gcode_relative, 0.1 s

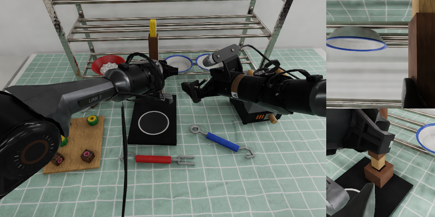R 446 -83 174, 75 51 -42, 56 -83 0, 100. L 528 43 155, 86 -6 -50, 7 100 1, 26. Camera 0 29 528, 69 -2 -72, -3 -100 -1

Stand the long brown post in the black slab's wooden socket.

T2 G91 G1 X-0.7 Y0.0 Z-1.0 A0.0 B0.0 C0.0 S0.0
